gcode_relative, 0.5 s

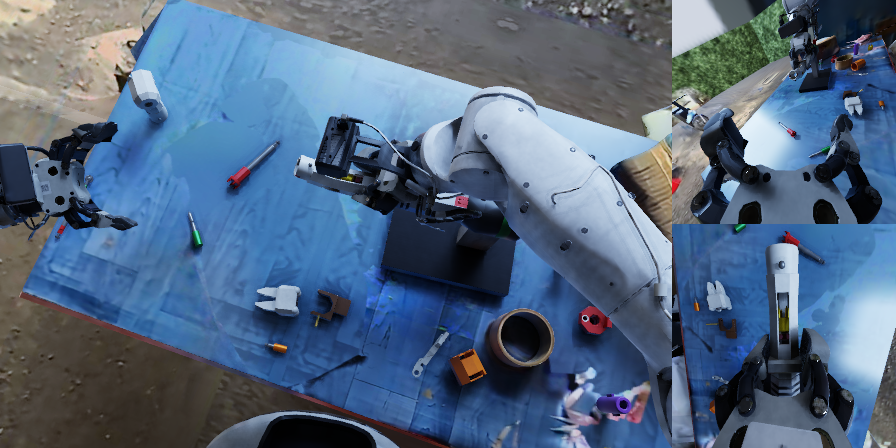R 522 -3 149, 7 55 -83, 100 -9 2, 41. L 463 307 197, 35 -94 5, -87 -34 -36, 120. Camera 232 -15 857, 30 5 -95, 17 -98 0

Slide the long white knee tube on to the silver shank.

T1 G91 G1 X-1.6 Y0.9 Z1.4 A0.6 B0.1 C0.2 S0.0
T2 G91 G1 X0.0 Y0.0 Z0.0 A0.0 B0.0 C0.0 S120.2
